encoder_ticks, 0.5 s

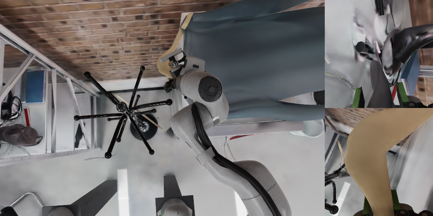R joints 90 -48 -78 -112 -43 121 -6, 632 -332 1531, 36 21 -91, 51 -86 0, 27. L joints 46 50 8 -113 -112 121 75, 488 705 1097, 87 -11 -48, 46 -15 87, 46. Camera 380 -268 2419, 15 -1 -99, -7 -100 0
3075,1506,1161,778,1555,3425,1980,27,2571,2617,2137,765,772,3426,2905,46

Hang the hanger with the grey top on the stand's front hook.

3073,1503,1162,776,1557,3428,1980,0,2588,2573,2160,712,801,3400,2909,47
